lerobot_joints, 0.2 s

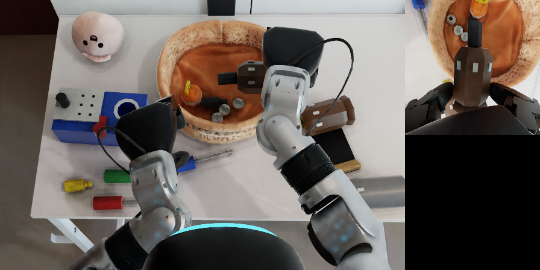R joints -54 -11 34 31 -63 45 30, 426 -76 116, 11 9 -99, 99 8 11, 48, tips -17 55 129, -18 113 126, -50 44 58. L joints -26 14 -43 -14 70 72 -28, 326 70 93, 21 -36 -91, 98 13 18, 35, tips 10 62 124, 12 104 131, 46 41 54. Camera 1 3 849, 40 4 -92, 3 -100 -3
{"right_j1.pos": -54.2, "right_j2.pos": -11.3, "right_j3.pos": 33.6, "right_j4.pos": 31.1, "right_j5.pos": -63.4, "right_j6.pos": 45.5, "right_j7.pos": 29.8, "right_grip.pos": 50, "right_thumb_x.pos": -17.0, "right_thumb_y.pos": 55.4, "right_thumb_z.pos": 128.7, "right_index_x.pos": -18.3, "right_index_y.pos": 112.6, "right_index_z.pos": 126.1, "right_middle_x.pos": -50.2, "right_middle_y.pos": 43.9, "right_middle_z.pos": 58.4, "left_j1.pos": -25.6, "left_j2.pos": 13.9, "left_j3.pos": -43.4, "left_j4.pos": -13.6, "left_j5.pos": 69.6, "left_j6.pos": 72.4, "left_j7.pos": -28.5, "left_grip.pos": 37, "left_thumb_x.pos": 10.2, "left_thumb_y.pos": 61.6, "left_thumb_z.pos": 124.1, "left_index_x.pos": 12.0, "left_index_y.pos": 104.4, "left_index_z.pos": 130.5, "left_middle_x.pos": 46.1, "left_middle_y.pos": 40.8, "left_middle_z.pos": 54.3}

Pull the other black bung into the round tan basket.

{"right_j1.pos": -54.2, "right_j2.pos": -11.3, "right_j3.pos": 33.6, "right_j4.pos": 31.1, "right_j5.pos": -63.4, "right_j6.pos": 45.5, "right_j7.pos": 29.8, "right_grip.pos": 0, "right_thumb_x.pos": -17.0, "right_thumb_y.pos": 55.9, "right_thumb_z.pos": 128.6, "right_index_x.pos": -18.4, "right_index_y.pos": 113.1, "right_index_z.pos": 126.1, "right_middle_x.pos": -50.2, "right_middle_y.pos": 43.9, "right_middle_z.pos": 58.3, "left_j1.pos": -31.6, "left_j2.pos": 14.9, "left_j3.pos": -36.6, "left_j4.pos": -9.9, "left_j5.pos": 61.5, "left_j6.pos": 63.8, "left_j7.pos": -28.7, "left_grip.pos": 44, "left_thumb_x.pos": 10.1, "left_thumb_y.pos": 62.1, "left_thumb_z.pos": 124.0, "left_index_x.pos": 12.0, "left_index_y.pos": 104.4, "left_index_z.pos": 130.5, "left_middle_x.pos": 46.1, "left_middle_y.pos": 40.8, "left_middle_z.pos": 54.3}
